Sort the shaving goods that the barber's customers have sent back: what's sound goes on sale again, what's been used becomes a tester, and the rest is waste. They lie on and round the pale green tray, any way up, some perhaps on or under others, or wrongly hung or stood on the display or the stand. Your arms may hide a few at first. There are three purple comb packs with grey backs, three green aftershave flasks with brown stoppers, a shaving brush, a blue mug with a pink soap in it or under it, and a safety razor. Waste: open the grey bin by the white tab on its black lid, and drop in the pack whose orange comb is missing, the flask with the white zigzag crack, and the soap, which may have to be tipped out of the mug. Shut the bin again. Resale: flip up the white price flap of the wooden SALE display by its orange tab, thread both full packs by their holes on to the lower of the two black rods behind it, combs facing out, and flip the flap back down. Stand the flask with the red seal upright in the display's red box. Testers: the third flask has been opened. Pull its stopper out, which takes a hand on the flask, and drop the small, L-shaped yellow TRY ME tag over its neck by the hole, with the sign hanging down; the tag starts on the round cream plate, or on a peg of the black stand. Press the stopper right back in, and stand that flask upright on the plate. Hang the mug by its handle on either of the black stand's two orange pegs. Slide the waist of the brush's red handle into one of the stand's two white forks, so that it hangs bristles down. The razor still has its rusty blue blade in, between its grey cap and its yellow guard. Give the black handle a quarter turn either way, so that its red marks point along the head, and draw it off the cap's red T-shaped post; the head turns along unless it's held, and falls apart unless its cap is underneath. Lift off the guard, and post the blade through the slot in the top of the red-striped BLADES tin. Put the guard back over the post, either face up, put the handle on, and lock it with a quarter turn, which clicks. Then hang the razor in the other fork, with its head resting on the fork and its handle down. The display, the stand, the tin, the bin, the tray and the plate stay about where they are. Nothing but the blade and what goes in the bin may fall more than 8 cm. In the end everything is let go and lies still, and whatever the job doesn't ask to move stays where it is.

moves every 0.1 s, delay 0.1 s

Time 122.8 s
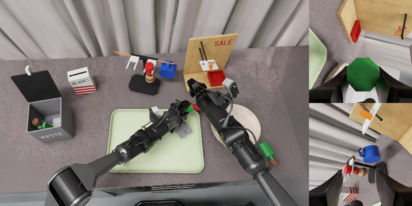C563 R529657348464531588549586489048 L528684343569522569498405532035

R499501499500499496500 L482454531508484467490
R499501499500499496500 L479451527509485468490
L478450522510487470490
L479450517510489473490
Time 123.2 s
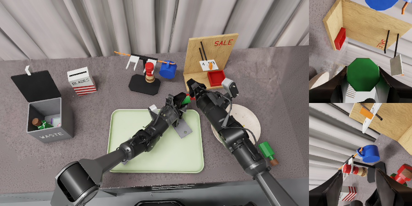C563 R529657347464532587552585490048 L525680350564506577475407527035

L480453513510491477490
L481456511510492479490
L482457510510492481490
L482458508509492481490
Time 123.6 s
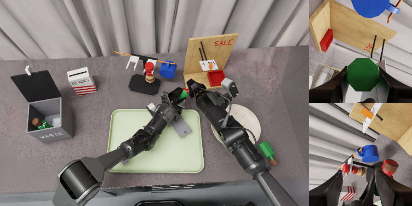C563 R529657347464533587552585490048 L523676353561498580466409523035

L482458507509493482490
L481458507509493481490
L482459507509493482490
L483461506509494484490
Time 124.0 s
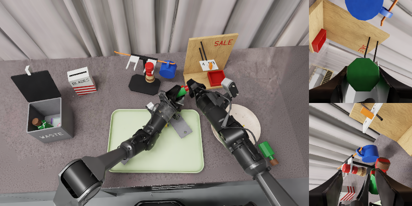C563 R529657347464533587553585490048 L522674354558492581459411521035

L484463504509494486490
L485465503508494487490
L486466503508495488490
L486466503508495488490
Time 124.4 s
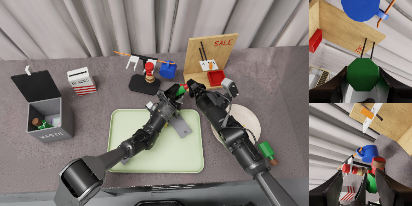C563 R529657347464533587553585490048 L521673355557490582457412520035

L487466502508495488490
L488469501508496489490
L491474500507497491490
L493480499505498494490
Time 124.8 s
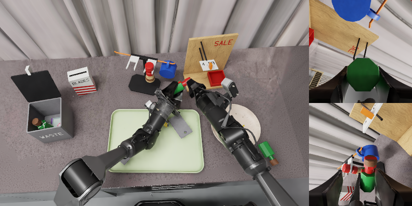C563 R529657347464533587553585490048 L519669356554484583451414515035

L496487499503499497490
L498492499
L499496499
hold
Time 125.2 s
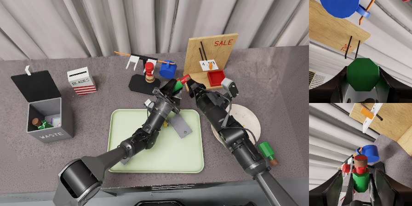C563 R529657347464533587553585490048 L518665356552479583447416512035

hold
hold
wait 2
R498503509500501500500
R496505516501502499500
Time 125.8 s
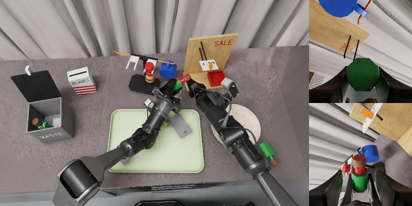C563 R529657348464532588553584490048 L518664356552479583447416512035

R496506516
R494508516
R493507514500501500500
R493506513
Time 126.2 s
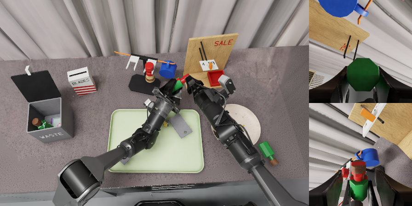C563 R528659352467532589554584490048 L518664356552479583447416512035

R495505511
R497504507
R499504506
R499505507
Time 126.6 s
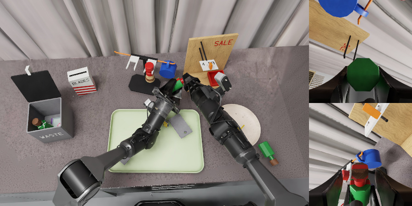C563 R526659355467532589553584490048 L518664356552479583447416512035

R500505508
R500506508499502500500
R501505506
R502503503
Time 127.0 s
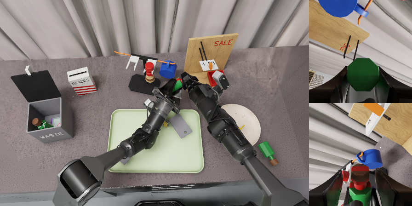C563 R525660357466531589553584490048 L518664356552479583447416512035

R502502502
R503502501
R503502501499501499466
R503503501499501499466
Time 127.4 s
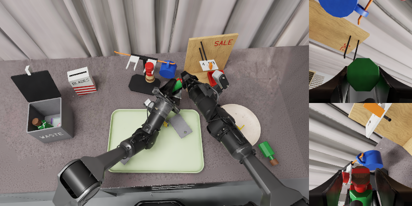C563 R525660358467531589553584490041 L518664356552479583447416512035

R503503500499501499480
R502502500499501500490
R502502500499501500490
R502502500499501500490
R502502500
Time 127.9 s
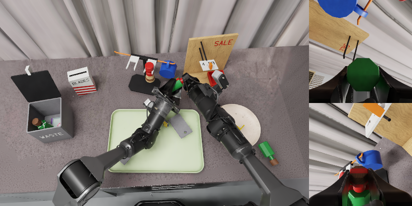C563 R525661358467532589554584490026 L518664356552479583447416512035

R501502500
hold
hold
L500500500501500500515
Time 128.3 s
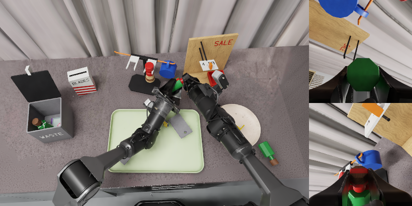C563 R525661358467532589554584490026 L518664356552479583447416512035

L500500500501499500515
L500500500501499500510
R499498500
R498497499
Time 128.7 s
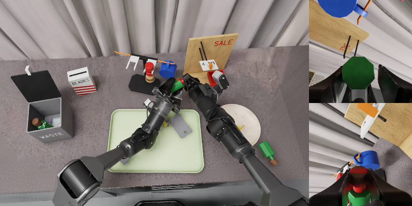C563 R526662358468533589554583488026 L518664356552479583447416511049

R498497499
R498497499 L494503492499500499500
R499497500 L488504483
R499498500 L485508475
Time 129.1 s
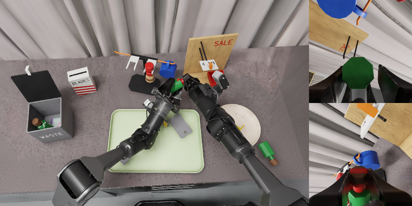C563 R526662358468533589554583488026 L516665355551479583447416511049

R499498500 L484509470499501500500
R495500509504495495490 L490506478
R492503518507491489490 L496503488
R498510521509489483490 L500500496
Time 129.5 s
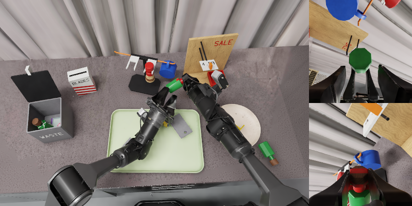C563 R524662359466532588555583491026 L512667347551479583448415511049

R507516520510489480490 L501501497
R519520514511490479490 L501501497
R528525509511491479490 L501502498
R535525509511494481490 L501502498
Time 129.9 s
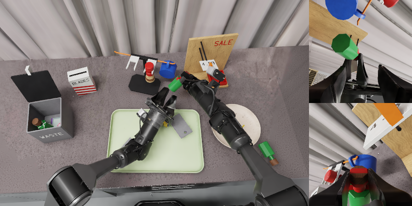C563 R528669365460530587574566512026 L512667347551479583448415511049

R538522510511496484490 L501501499
R531515508509498489490
R532510509509499489490
R535508511510500489490
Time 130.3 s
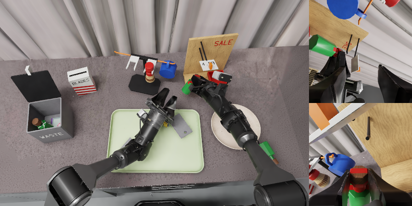C563 R537675368460528587583551521026 L512667347552479583448415511049

R529504509509501492490
R531501511509502491490
R534496514510503489490
R539492519511504488490
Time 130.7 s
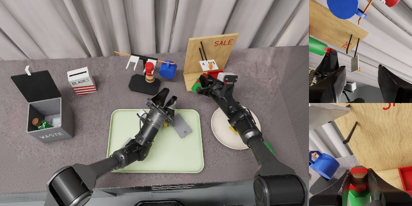C563 R547679372463526589589536527026 L512667347552479583448416511049

R540488523512504487490
R535489523511504488490
R530491521509503490490
R524495518507502492490
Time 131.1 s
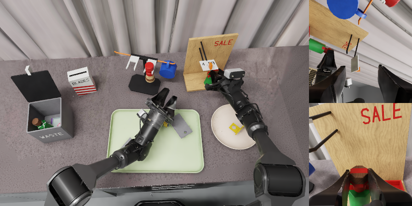C563 R558679379469523592595517527026 L512667347552479583448416511049

R520496516505502494490
R516496513505502495490
R514495511505502496490
R512493509505502497490
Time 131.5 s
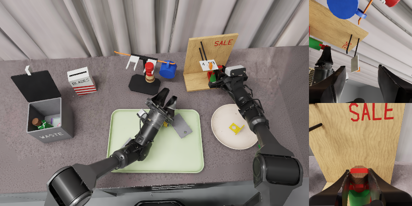C563 R563683385471524593596506528026 L512667347552479583448416511049

R511491508504502499490
R510490507504503501490
R510490507504503501490
R510491506504503501490
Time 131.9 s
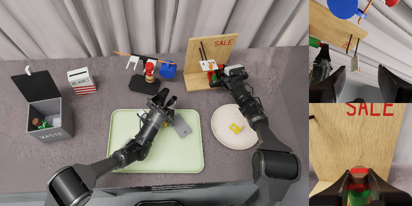C563 R564685387472525593596500529026 L512667347552479583448416511049

R511491507504503501490
R510488505504503503490
R509485503504503504490
R508483501504503505490
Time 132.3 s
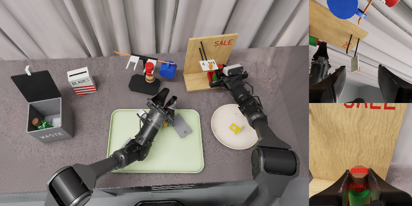C563 R565687389473525593596497529026 L512667347552479583448416511049

R507483500504503505490
R507483500504503505490
R506484500504503504490
R505485500504502504490
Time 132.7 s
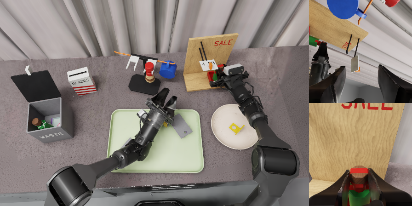C563 R566687389474525593596497528026 L512667347552479583448416511049

R503487499503501503490
R501489499503500501490
R500492499
R499496500
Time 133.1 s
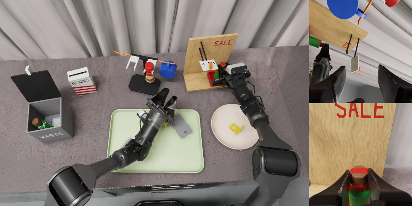C563 R567684389474522594596499526026 L512667347552479583448416511049

hold
hold
hold
R500504500502499500490
R500507499505499500490
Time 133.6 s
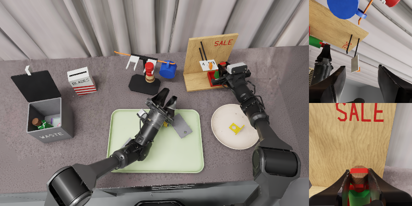C563 R567683389474521594596499527026 L512667347552479583448416512049

R500512499504499499490
R500520499
R501523499
R501522499498499500490
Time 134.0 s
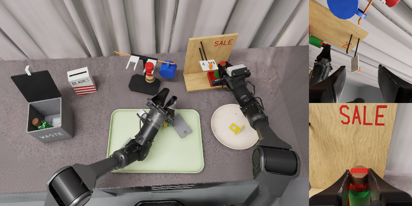C563 R567683389473515595596497527026 L512667347552479583448416512049

R500519499
R500515499
R500513499
R500512500
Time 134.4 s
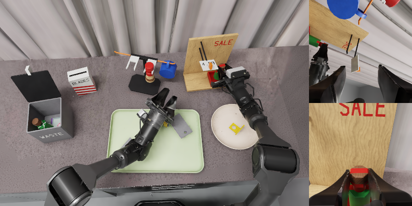C563 R567685389473515595596497528026 L512667347552479583448416512049

R500514500499500501490
R500516500
R499517499
R499515499
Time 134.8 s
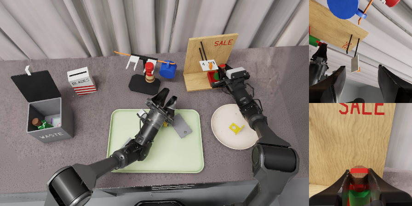C563 R567687389473515595596497527026 L512667347552479583448416512049

R498513499
R498511500
R498511500
R498511499498499500521
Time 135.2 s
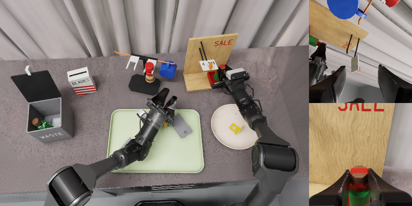C563 R568687389473515595596497527026 L512667347552479583448416512049

R498510499498499500521
R498509499498499500513
R499509500
R499508500
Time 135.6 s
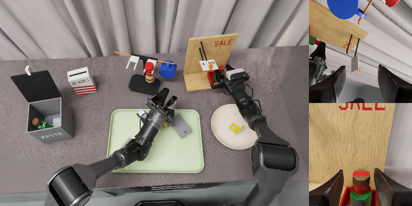C563 R567688389473515595596498528045 L512667347552479583448416512049

R499505499
R499503499
hold
hold
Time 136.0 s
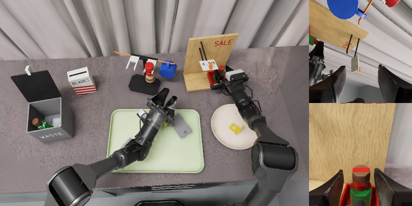C563 R567690389473516595596498528045 L512667347552479583448416512049

hold
R502498491 L500504495502501507500
R503496482501499500500 L499508491503502515500
R507494473 L497513486504503522500
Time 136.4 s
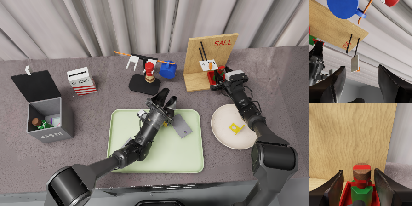C563 R567691387472517595596498528045 L512667346552480583449415512049

R510489470502500500500 L495516483505503526500
R507489479 L492517482506503526528
R504491490 L491518482506503526528
R501494497 L491518483506503526516
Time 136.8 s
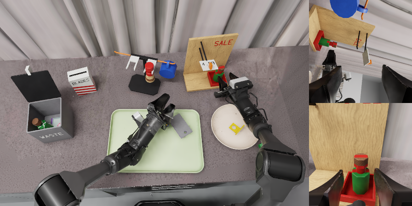C563 R570689379472517595596497529045 L510670339561492579475403509075

R501495499 L491519483506503527500
R501495499 L490520483506503527500
R501495499 L489521484506504527500
R501496499 L489522484505504527500
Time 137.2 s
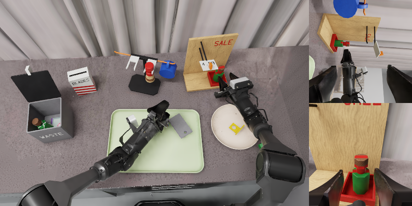C563 R570689379472517595596497529045 L508673333565503576499400505077

R501497499 L489523485505504527500
L489524485505504526500
L489525484506505526500
L488525485506506527500
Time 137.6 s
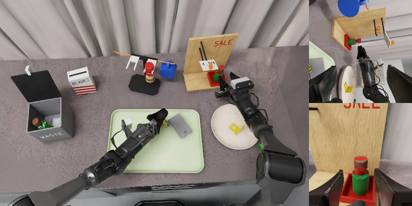C563 R570688379472516595596498529045 L504676327566516573525403498077

L487525485505506527500
L486526486505506527500
L485527488505506526500
L484528489504507526500
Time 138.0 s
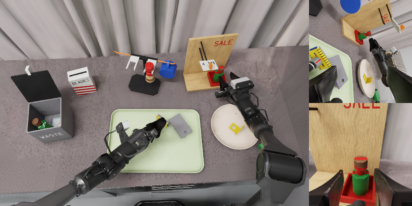C563 R570688379472516595596498529045 L500679321566528570549414488077

L483529489503507526500
L482529489503508526500
L481530490504508527500
L480531491504509526500
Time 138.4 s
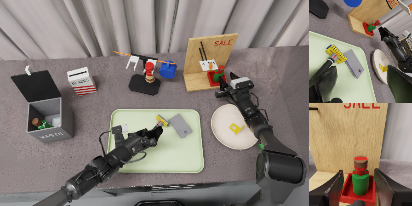C563 R570688379472516595596498529045 L495683315563542565569431477077

L479531491503510526500
L478532492502511526500
L478532492502511526500
L478532492501512525500
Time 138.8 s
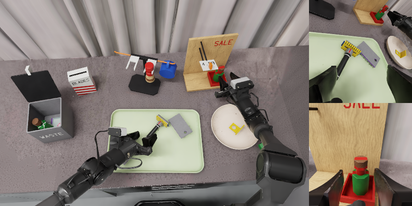C563 R570688379472516595596498529045 L489687313559551562580450466077

L477532493500511524500
L475533493500512525500
L475533493500512525500
L483529494498508518500
